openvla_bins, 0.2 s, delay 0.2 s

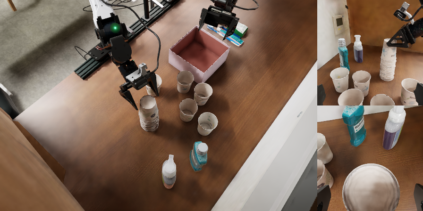R -41 -17 773, 48 85 23, -80 53 -28, 81. L 192 -262 834, -45 80 -39, -89 -41 19, 91. Camera 871, 0 -46 -89

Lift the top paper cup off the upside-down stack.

128 128 128 128 128 128 216 128 128 128 128 128 128 246
